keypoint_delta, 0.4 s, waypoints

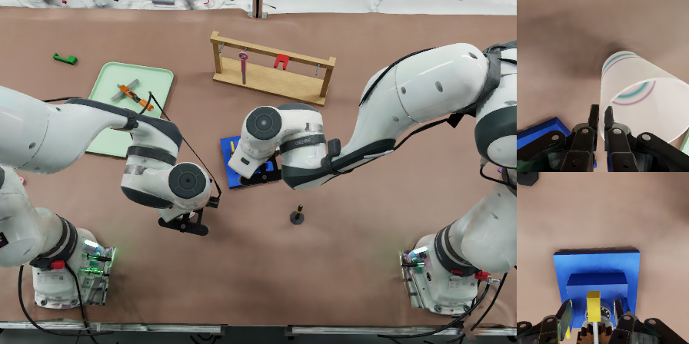R 2 958 510, -6 96 28, -98 0 -21, 48. L -158 988 393, -9 96 27, -97 -14 18, 6. Camera 1100, 2 90 44, 100 -2 0

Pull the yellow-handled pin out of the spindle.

R500500501496500500504500502 L500500500506501499495499501
